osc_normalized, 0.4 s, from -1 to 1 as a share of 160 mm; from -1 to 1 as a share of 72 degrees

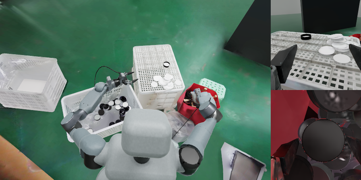R 644 -460 150, 35 12 -93, 32 -95 0, 73. L 667 69 474, 50 -87 1, -87 -50 0, 77. Camera -137 33 1496, 54 2 -84, 8 -100 2

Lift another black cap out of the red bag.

[0.001, 0.000, 0.002, 0.001, -0.001, 0.006, -0.02, -0.015, -0.051, 0.006, -0.022, 0.045, 0.007, -0.99]
